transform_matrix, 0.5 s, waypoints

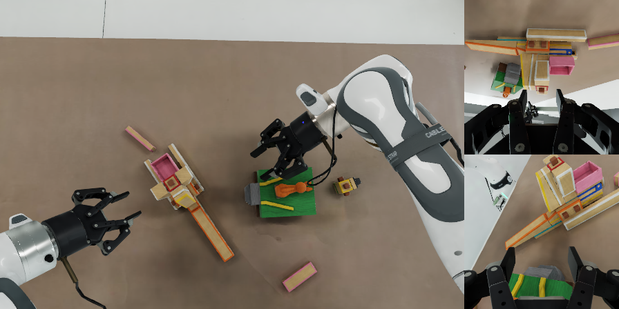R 529 -77 170, -50 72 -48, 84 28 -46, 65. L 438 207 208, 37 -61 -70, 83 56 -5, 47. Camera 452 1 864, 15 -2 -99, 0 -100 2
right matrix: 0.201 0.843 -0.500 0.529 0.635 0.276 0.721 -0.077 0.745 -0.463 -0.480 0.170; gripper: 0.065
left matrix: -0.422 0.827 0.372 0.438 0.557 0.560 -0.613 0.207 -0.715 -0.052 -0.697 0.208; gripper: 0.047

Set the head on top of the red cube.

right matrix: 0.404 0.829 -0.386 0.513 0.811 -0.130 0.570 -0.147 0.423 -0.543 -0.725 0.164; gripper: 0.073
left matrix: -0.420 0.828 0.371 0.438 0.557 0.558 -0.615 0.208 -0.716 -0.052 -0.696 0.210; gripper: 0.048
